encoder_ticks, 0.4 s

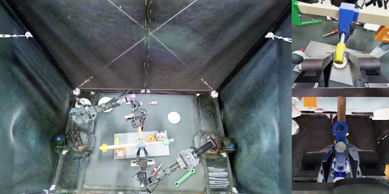R joints 29 48 -24 -71 107 119, -52 20 138, 98 10 -17, -10 100 -1, 18. L joints 31 20 -6 -54 94 105, 53 36 208, -80 -22 -56, -30 95 6, 17. Camera -232 12 1256, 45 -1 -90, 1 -100 2
2380,2590,1771,1243,3266,3402,18,2401,2276,1982,1433,3115,3243,17

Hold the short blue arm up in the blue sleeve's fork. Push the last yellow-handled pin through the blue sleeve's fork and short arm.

2378,2556,1757,1234,3277,3385,0,2399,2265,1976,1428,3111,3240,0
